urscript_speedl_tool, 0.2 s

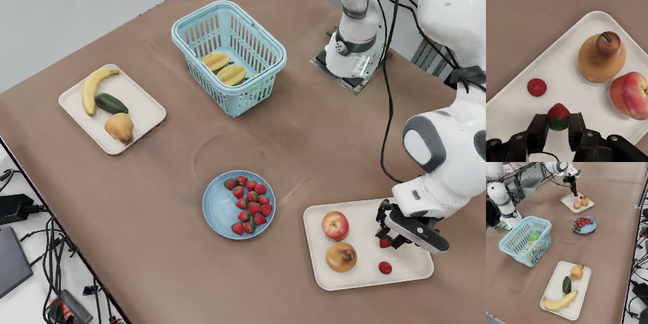R 357 883 244, -16 97 -15, -83 -5 55, 23. Camera 966, 0 89 45, 100 0 0

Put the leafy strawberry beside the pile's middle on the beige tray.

speedl(in_tool([-0.018, -0.022, 0.063, -0.05, 0.09, -0.03]), a=5)
rq_move(255)
